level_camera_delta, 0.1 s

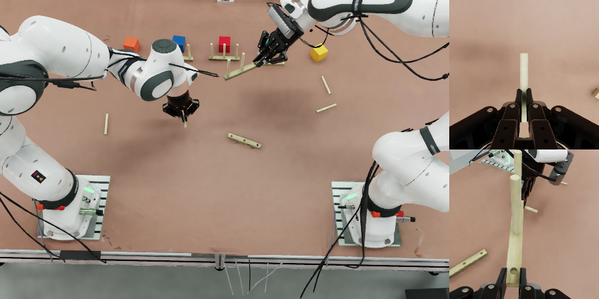R 131 926 741, -66 67 -35, -47 -1 88, 17. L -131 1078 602, 7 99 -11, 99 -6 13, 8. Camera 1169, 1 91 40, 100 -2 0

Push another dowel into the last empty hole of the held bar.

R500500500500500500483 L510466527483497489492
